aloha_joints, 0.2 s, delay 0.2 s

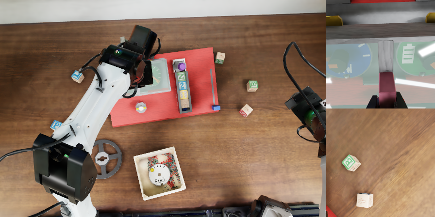R joints -22 63 62 -53 0 32, 270 -359 230, 56 -22 -80, -69 -66 -29, 88. L joints -25 109 100 -62 -10 -27, 411 95 168, 35 3 -94, 11 -99 1, 11. Camera 34 36 895, 36 -2 -93, -4 -100 1
[-0.434, 1.903, 1.743, -1.085, -0.180, -0.476, 0.11, -0.379, 1.091, 1.087, -0.933, 0.000, 0.563, 0.89]

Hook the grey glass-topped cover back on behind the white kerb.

[-0.427, 1.930, 1.761, -1.090, -0.177, -0.468, 0.00, -0.379, 1.091, 1.087, -0.933, 0.000, 0.563, 0.89]
